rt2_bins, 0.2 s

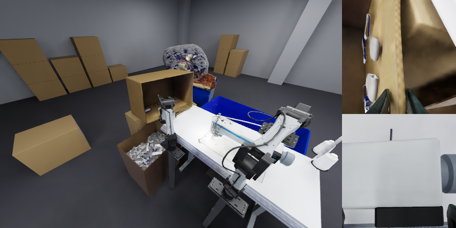R 277 -271 313, 49 0 -87, 1 -100 0, 98. L 271 556 38, 80 47 -37, -14 -46 -88, 17. Camera -417 -184 792, 56 57 -60, 71 -70 0

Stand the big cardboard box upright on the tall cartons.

0 128 128 128 128 128 128 0 134 123 137 141 131 130 254
